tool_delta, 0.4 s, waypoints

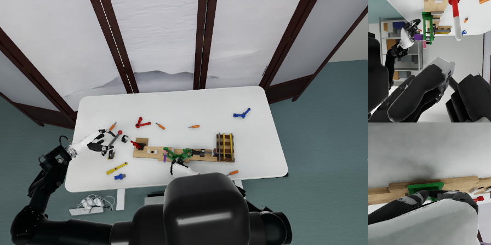R -41 1110 341, -16 75 64, -99 -16 -6, 0, tips -17 147 181, -14 171 188, -25 143 149, -46 148 144, -68 151 138. L -327 923 389, 97 25 -2, 3 -1 100, 46, tips 44 112 190, 43 192 193, 49 130 149, 69 135 140, 89 138 130. Camera 1143, 0 88 47, 100 0 0

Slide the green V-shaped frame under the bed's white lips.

R504500505501503502500t500500500i500500500 L500499500499499499506t500501500i500499500
